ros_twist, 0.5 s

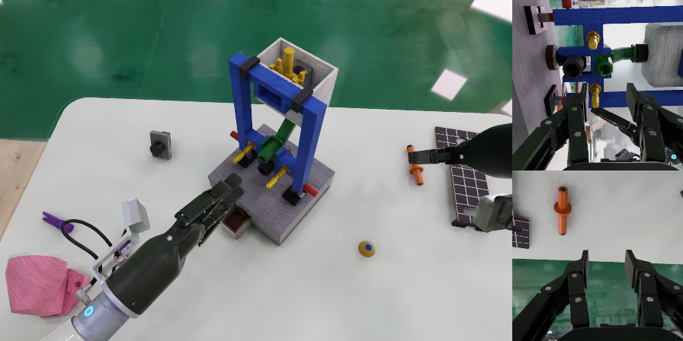R 548 -292 147, 48 15 -87, -15 98 9, 39. L 472 52 172, 76 -65 0, -1 -1 100, 40. Camera 238 -3 651, 49 4 -87, 2 -100 -3

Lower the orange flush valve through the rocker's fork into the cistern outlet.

right_twist: {linear: {x: -0.006, y: -0.051, z: -0.092}, angular: {x: -0.05, y: -0.02, z: -0.19}}
right_gripper: {position: 0.040}
left_twist: {linear: {x: 0.000, y: 0.000, z: 0.000}, angular: {x: 0.00, y: 0.00, z: 0.00}}
left_gripper: {position: 0.040}
